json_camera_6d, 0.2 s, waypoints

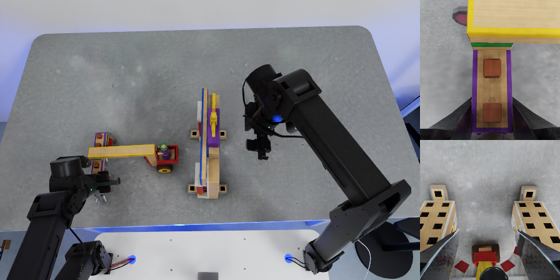R 101 -6 714, -26 39 88, -1 91 -41, 52. L -334 114 798, -4 -11 99, 100 -8 3, 31. Camera 847, 0 -41 -91
{"right": {"position": [0.101, -0.006, 0.714], "rotation": [0.967, 0.117, 0.228, -0.015, 0.913, -0.407], "gripper": 0.052}, "left": {"position": [-0.334, 0.114, 0.798], "rotation": [-0.077, -0.990, -0.114, 0.996, -0.081, 0.031], "gripper": 0.031}}

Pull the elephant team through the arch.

{"right": {"position": [0.101, -0.006, 0.714], "rotation": [0.967, 0.117, 0.228, -0.015, 0.914, -0.406], "gripper": 0.051}, "left": {"position": [-0.332, 0.114, 0.798], "rotation": [-0.078, -0.990, -0.117, 0.997, -0.081, 0.018], "gripper": 0.045}}
